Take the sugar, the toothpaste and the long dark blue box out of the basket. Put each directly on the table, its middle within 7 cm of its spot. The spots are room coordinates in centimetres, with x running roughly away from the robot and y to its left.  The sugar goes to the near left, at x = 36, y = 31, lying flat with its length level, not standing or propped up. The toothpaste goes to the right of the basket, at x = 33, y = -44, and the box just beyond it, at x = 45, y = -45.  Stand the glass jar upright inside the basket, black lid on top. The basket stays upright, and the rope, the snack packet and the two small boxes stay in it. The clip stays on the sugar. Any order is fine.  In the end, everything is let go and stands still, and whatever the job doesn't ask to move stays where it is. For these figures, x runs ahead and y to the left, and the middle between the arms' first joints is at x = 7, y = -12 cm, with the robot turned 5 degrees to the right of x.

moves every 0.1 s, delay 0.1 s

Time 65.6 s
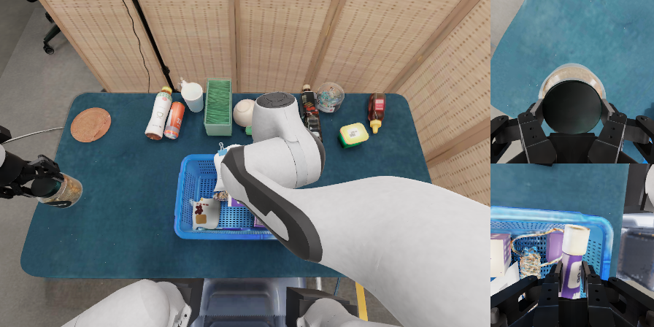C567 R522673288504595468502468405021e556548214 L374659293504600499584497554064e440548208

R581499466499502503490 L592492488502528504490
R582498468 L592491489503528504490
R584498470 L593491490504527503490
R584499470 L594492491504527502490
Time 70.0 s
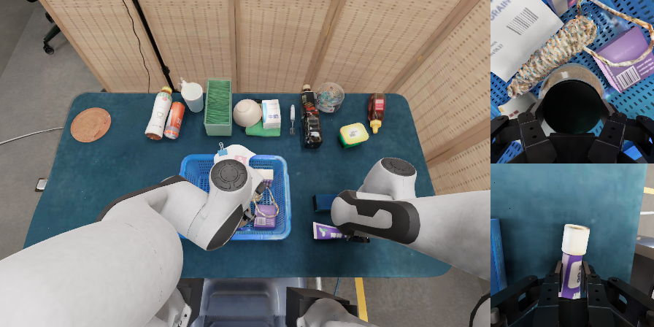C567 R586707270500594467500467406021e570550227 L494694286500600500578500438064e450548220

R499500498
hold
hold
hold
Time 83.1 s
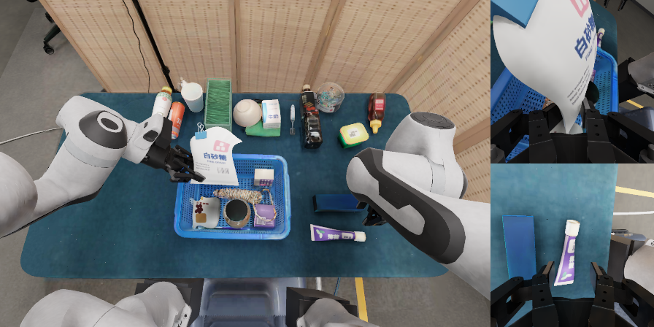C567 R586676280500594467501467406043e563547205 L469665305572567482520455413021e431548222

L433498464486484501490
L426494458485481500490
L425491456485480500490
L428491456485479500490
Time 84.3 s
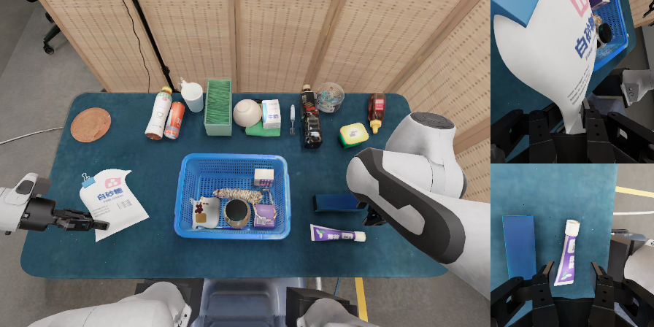C567 R586676280500594467501467406043e563547205 L405669269575566495561428468020e424549212

L454570480479485501490
L466571490482488501490
L473569494485490501490
L479559497490494501490
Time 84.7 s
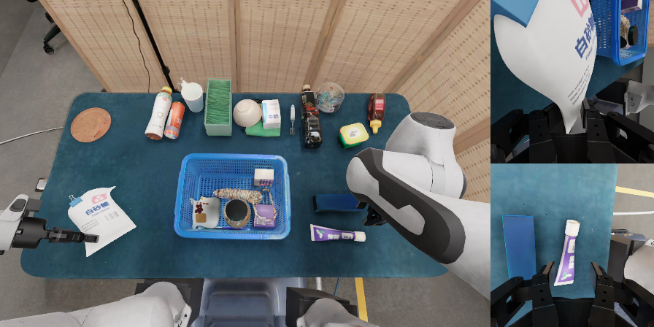C567 R586676280500594467501467406043e563547205 L394684262576565496565424494020e419552234

L483549500494497501490
L486538502
L489530504
L491524505
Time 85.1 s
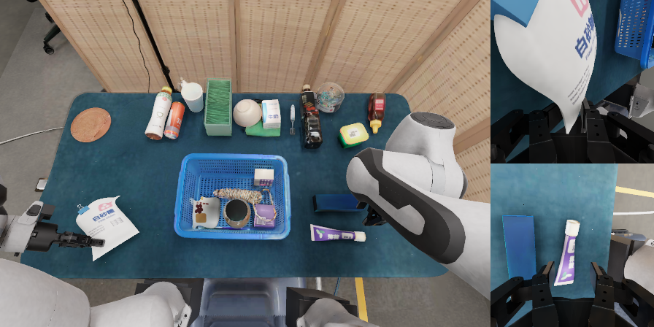C567 R586676280500594467501467406043e563547205 L391698260576565493565424504020e414560252

L492520505
L493515505503500501490
L494512504503500501490
L494510504503500501490
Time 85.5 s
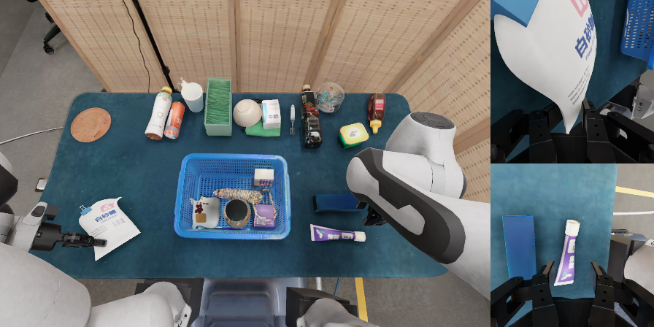C567 R586676280500594467501467406043e563547205 L390701261576564493565424505020e412563256

L494509504503500501490
L494509504503500501490
L494509504
L495508503
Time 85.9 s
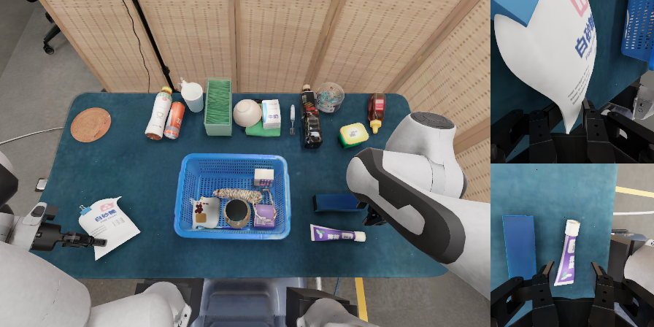C567 R586676280500594467501467406043e563547205 L390702261576565494565424504020e412563257

L497506501
L498505501
L498504500
L498504500
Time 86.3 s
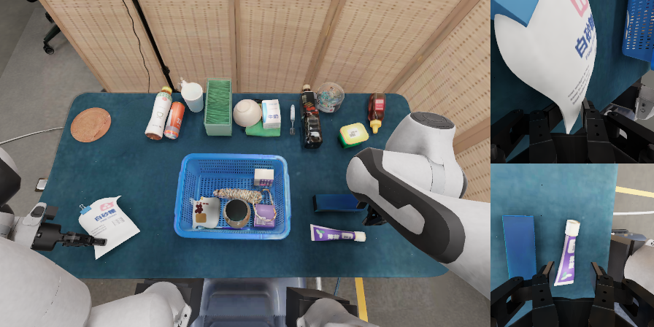C567 R586676280500594467501467406043e563547205 L389703262576565495565424502020e411564258

L498504500
L498503500
L498503500
L498503500
L498503500
L498503500
L498503500
L498503500
L498503500
L498503500
L498503500499500502540
L498503500499500502540
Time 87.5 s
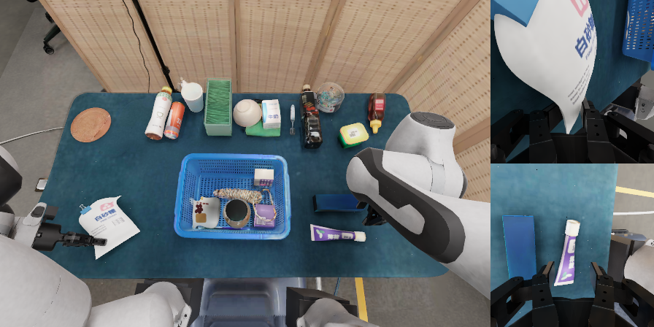C567 R586676280500594467501467406043e563547205 L389703262576564495565424502020e411565258

L498503500499500502540
L501500499499500500540
L504496500499500499540
L504494501500500499531
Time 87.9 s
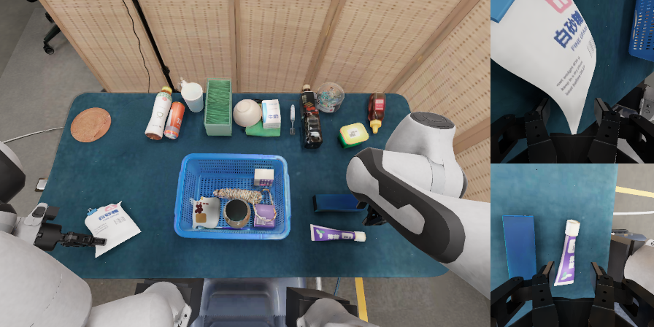C567 R586676280500594467501467406043e563547205 L388705261575566494567425503060e411566259

L504494501500500499519
L504494501500500499508
L503494501
L503494501
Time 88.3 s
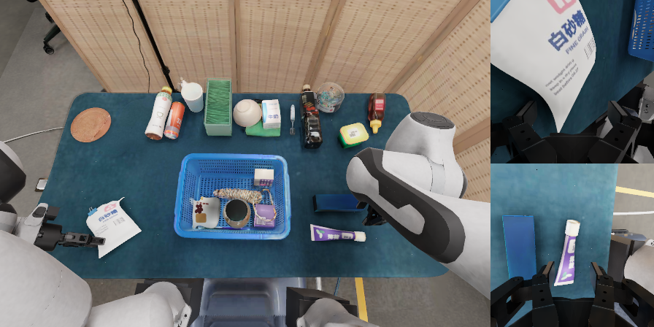C567 R586676280500594467501467406043e563547205 L388705261575566494566425503085e411566259

L503495501
L503495501
L503495500
L502496499
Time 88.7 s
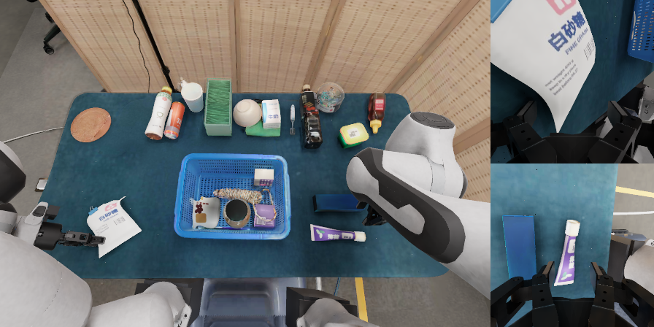C567 R586676280500594467501467406043e563547205 L388705262575566494566425503085e411565259

L502497497
L498495496
L495493496
L488489497
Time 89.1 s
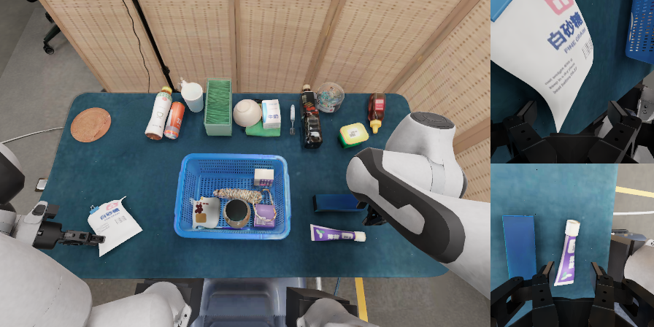C567 R586676280500594467501467406043e563547205 L389704262575566494566425503085e412565258

L483485499
L476476501
L471469502
L470457503
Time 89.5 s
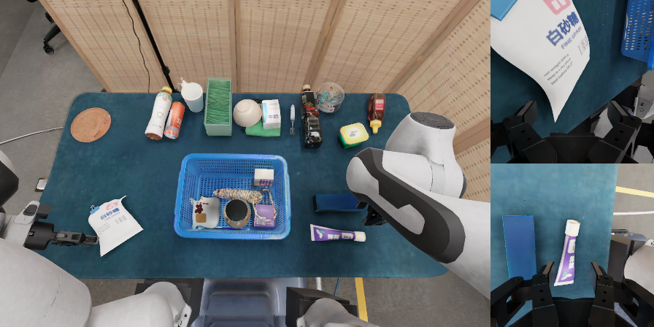C567 R586676280500594467501467406043e563547205 L385699262576565494565424503085e412563256

L472448502
L477448502
L483451502
L488461502
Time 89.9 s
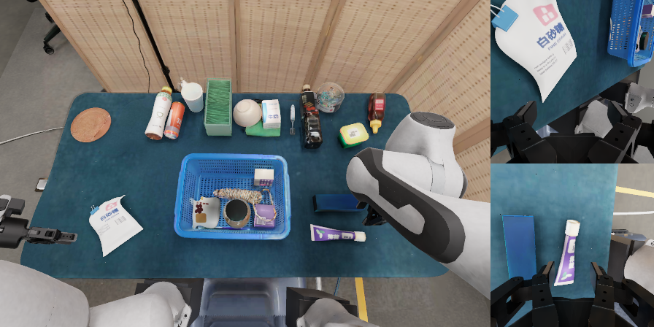C567 R586676280500594467501467406043e563547205 L378684262576565494565424503085e413559249

L491470501
L494484501
L495494500
L495501500
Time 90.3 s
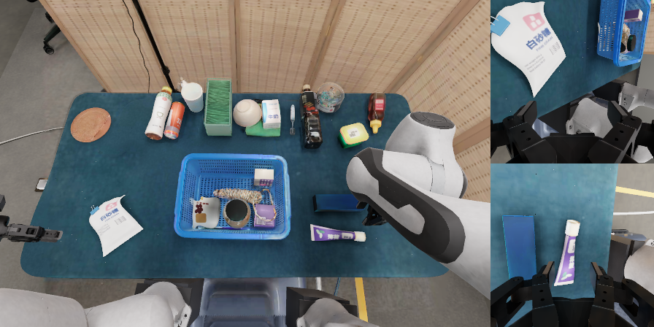C567 R586676280500594467501467406043e563547205 L377674263576565496565424503085e415555241

L495504499
L495504499
L495504499
L494504499
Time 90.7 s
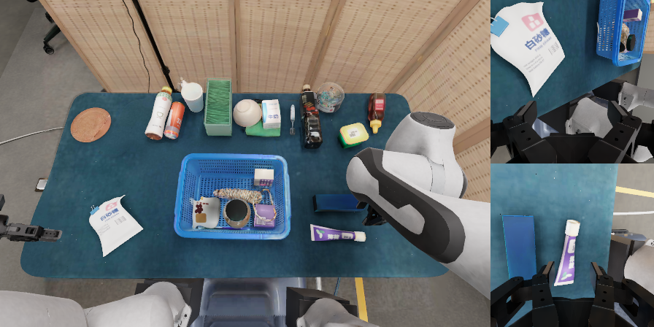C567 R586676280500594467501467406043e563547205 L377674263576565495565424502085e416554240

L494504499
L495504499
L496504499
L498504499
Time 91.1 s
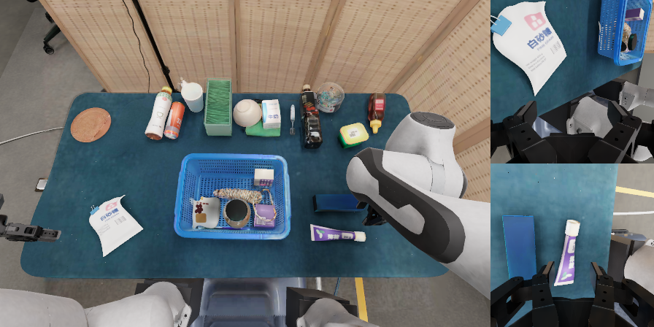C567 R586676280500594467501467406043e563547205 L376674263575565495566425503085e415555241

L499503500
hold
hold
hold
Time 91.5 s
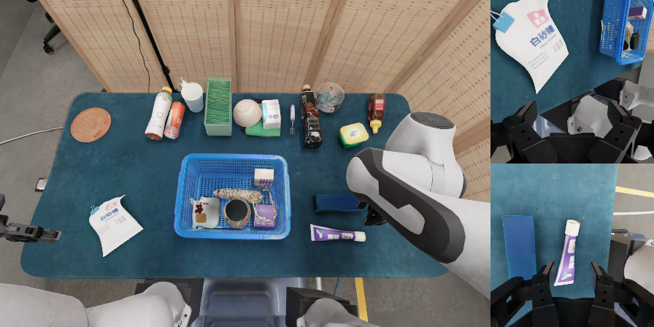C567 R586676280500594467501467406043e563547205 L376675262575565493566425504085e415555242

hold
hold
hold
hold
hold
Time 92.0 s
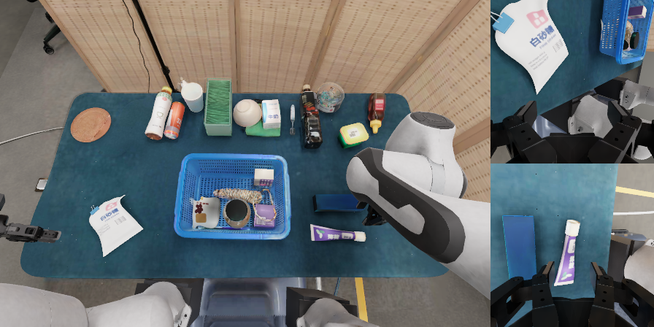C567 R586676280500594467501467406043e563547205 L376675262575565493566425503085e415555242

hold
hold
hold
hold
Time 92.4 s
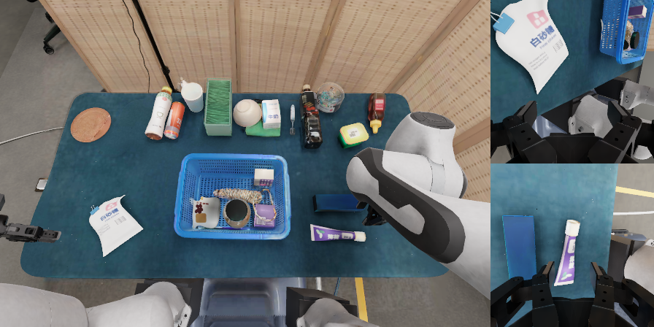C567 R586676280500594467501467406043e563547205 L375675262575566493566425503085e415555242

hold
hold
hold
hold
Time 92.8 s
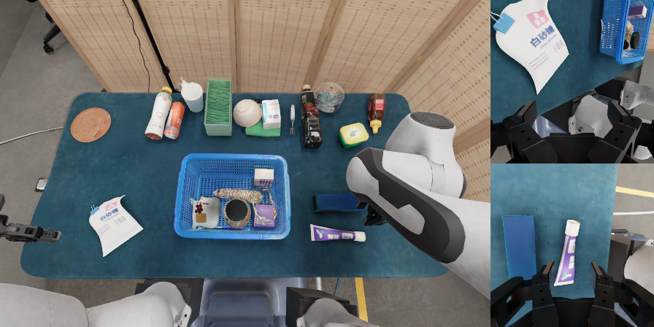C567 R586676280500594467501467406043e563547205 L375675262575566493566425503085e415555242

done
